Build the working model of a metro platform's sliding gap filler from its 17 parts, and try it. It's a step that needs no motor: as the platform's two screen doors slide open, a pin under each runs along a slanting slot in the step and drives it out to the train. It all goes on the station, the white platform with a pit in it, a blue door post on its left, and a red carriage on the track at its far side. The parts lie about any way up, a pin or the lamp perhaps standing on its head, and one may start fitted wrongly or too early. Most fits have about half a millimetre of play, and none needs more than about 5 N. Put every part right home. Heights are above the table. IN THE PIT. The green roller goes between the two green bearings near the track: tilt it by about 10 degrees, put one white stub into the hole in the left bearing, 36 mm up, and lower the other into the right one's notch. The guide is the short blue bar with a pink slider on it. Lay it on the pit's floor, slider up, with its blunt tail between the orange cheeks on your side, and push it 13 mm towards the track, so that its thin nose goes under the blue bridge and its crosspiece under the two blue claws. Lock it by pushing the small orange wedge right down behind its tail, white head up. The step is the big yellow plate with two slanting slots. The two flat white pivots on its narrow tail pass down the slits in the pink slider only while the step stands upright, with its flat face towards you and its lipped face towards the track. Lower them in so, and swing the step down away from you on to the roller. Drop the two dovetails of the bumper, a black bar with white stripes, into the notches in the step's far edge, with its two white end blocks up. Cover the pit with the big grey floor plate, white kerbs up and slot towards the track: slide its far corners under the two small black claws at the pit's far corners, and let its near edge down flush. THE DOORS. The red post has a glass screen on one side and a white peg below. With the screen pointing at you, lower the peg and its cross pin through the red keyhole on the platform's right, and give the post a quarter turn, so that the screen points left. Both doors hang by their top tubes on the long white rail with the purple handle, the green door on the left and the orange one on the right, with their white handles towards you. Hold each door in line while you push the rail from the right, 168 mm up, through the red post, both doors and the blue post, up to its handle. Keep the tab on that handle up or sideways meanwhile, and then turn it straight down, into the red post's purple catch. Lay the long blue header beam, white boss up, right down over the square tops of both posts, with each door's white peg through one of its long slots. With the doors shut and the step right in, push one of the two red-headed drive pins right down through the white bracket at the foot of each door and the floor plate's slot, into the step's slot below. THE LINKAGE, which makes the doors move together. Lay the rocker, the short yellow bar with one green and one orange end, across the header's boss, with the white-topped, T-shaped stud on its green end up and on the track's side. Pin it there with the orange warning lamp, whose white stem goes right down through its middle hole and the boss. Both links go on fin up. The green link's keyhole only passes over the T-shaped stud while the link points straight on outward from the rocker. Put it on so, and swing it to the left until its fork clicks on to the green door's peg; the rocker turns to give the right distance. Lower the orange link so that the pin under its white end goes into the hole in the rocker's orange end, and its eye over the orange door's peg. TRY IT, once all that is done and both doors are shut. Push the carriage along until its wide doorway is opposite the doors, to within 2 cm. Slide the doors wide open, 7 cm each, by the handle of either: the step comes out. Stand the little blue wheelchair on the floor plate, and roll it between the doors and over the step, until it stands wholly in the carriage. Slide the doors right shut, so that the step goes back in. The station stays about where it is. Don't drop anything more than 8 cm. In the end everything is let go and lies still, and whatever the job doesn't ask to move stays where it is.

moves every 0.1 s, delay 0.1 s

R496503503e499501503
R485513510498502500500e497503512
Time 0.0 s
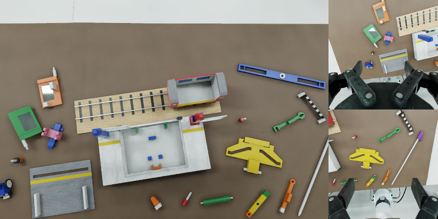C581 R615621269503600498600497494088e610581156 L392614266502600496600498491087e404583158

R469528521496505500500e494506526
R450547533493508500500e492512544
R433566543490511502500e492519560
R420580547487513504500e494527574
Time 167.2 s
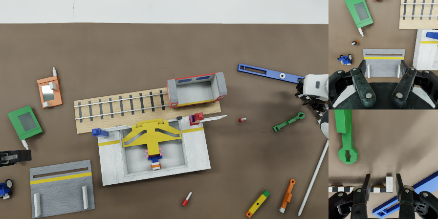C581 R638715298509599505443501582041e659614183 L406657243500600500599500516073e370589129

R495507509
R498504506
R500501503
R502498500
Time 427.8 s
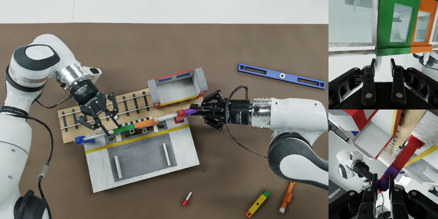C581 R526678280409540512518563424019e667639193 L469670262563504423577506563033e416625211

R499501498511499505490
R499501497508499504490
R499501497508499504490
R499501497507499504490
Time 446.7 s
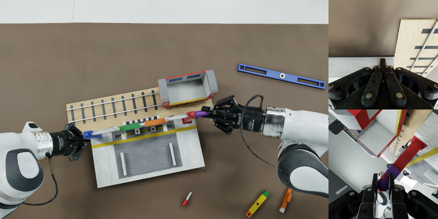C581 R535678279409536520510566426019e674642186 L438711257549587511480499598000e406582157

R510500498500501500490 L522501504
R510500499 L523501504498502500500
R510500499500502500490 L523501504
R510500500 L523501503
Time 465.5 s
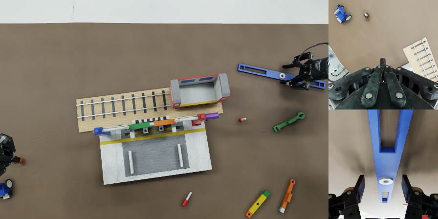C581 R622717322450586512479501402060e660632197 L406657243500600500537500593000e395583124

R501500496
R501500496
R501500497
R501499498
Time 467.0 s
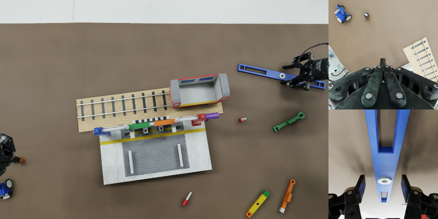C581 R622717321450586511480501402042e660632197 L406657243500600500537500593000e395583124

R500500499500500500460
R500500499500500500471
R500500499500500500471
R500500499500500500471
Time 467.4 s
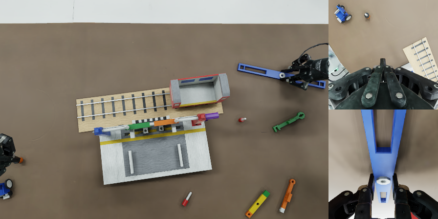C581 R622717321450586511480500402029e660632197 L406657243500600500537500593000e395583124

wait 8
R500490501
R500480501
R495462499
R490446496500499500490
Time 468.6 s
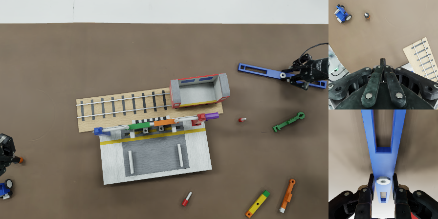C581 R622715321451586511480501402029e660631197 L406657243500600500537500593000e395583124

R475434488499498500490
R461428482499497500490
R449427476499496501490
R443430472498496501490
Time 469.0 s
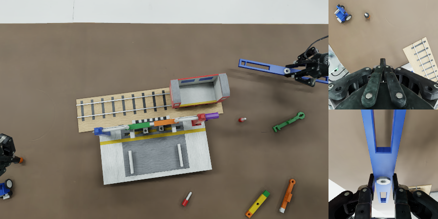C581 R613694319452587511482502402029e657622193 L406657243500600500537500593000e395583124

R440435469498495501490
R438440469498495501490
R435446468499495501490
R432451468499495501490
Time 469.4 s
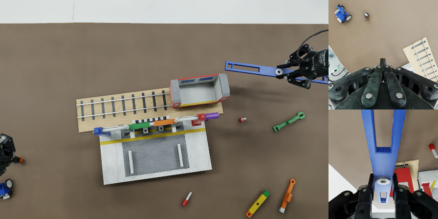C581 R594676310452587507488502401029e652611188 L406657243500600500537500593000e395583124

R429457467499495502490
R427461466499495502490
R425467466499495502490
R423470468499495502490
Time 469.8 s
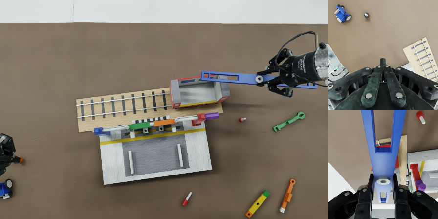C581 R574667301452588504494501400029e646604185 L406657243500600500537500593000e395583124

R421474470500495502490
R418476472500495503490
R416478473501495503490
R415479473501495503490
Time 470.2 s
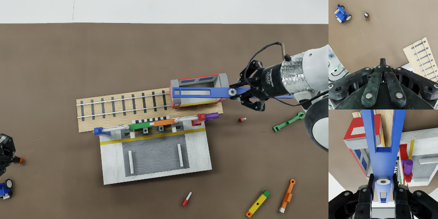C581 R548662288453588499501500400029e638599185 L406657243500600500537500593000e395583124

R415480474501495503490
R414481474500495503490
R414482474500495504490
R414483475500495504490
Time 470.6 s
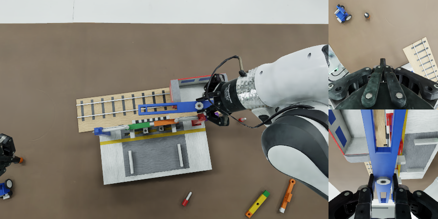C581 R523660277453588496508500400029e630598187 L406657243500600500537500593000e395583124

R420483479500495504490
R426482483500496504490
R441486491500497504490
R454492497501498504490
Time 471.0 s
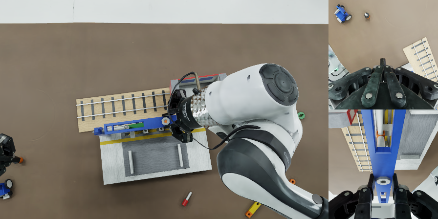C581 R503660268453588493514499401029e622598190 L406657243500600500537500593000e395583124

R472499504501500504490
R485505509501501503490
R492502511500501503490
R494498510500501503490e500507508
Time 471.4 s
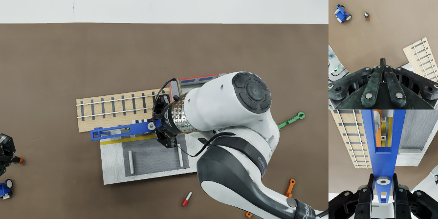C581 R496663266453588492515499401029e617598192 L406657243500600500537500593000e395583124

R493494509500500503490
R493494508500500503490
R493494508500500503490
R493494508500500503490
R493494508500500503490
R493494507
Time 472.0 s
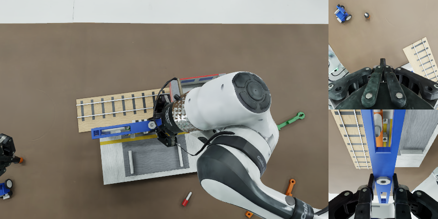C581 R496663266453588493515500401029e617599192 L406657243500600500537500593000e395583124

R493495505
R494497503
R496499501
hold
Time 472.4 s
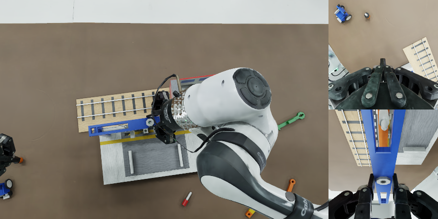C581 R494662268451587493515500401029e617600193 L406657243500600500537500593000e395583124

hold
R501499499
R502499498
R502499498
